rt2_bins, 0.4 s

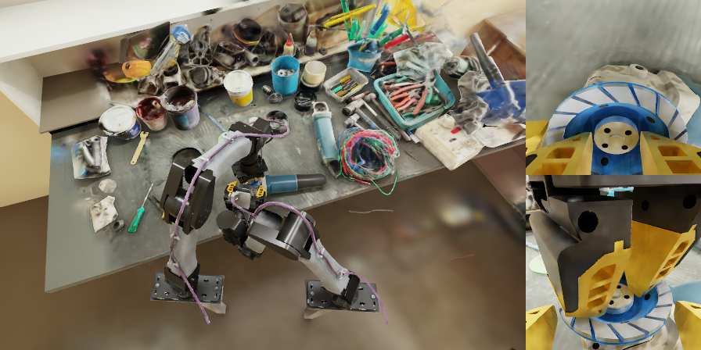R 314 68 83, 99 -16 -6, -15 -99 2, 74. L 339 63 89, -1 1 -100, 40 -92 -1, 27. Camera -120 -10 964, 48 3 -88, 5 -100 -1

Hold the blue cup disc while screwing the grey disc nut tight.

0 128 128 128 129 128 128 119 128 128 128 121 126 58 226
